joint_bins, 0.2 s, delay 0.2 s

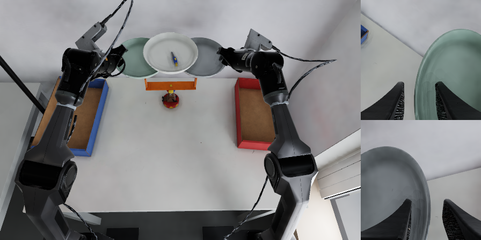R joints 8 120 -127 12 57 22, 548 -171 277, 67 30 -68, -8 -88 -47, 35. L joints -12 107 -118 0 59 -49, 510 193 283, 65 -10 -75, 43 -76 48, 34. Camera -3 1 850, 48 -3 -87, 1 -100 3

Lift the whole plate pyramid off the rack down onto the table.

128 129 125 127 132 129 0 128 128 128 128 129 127 0
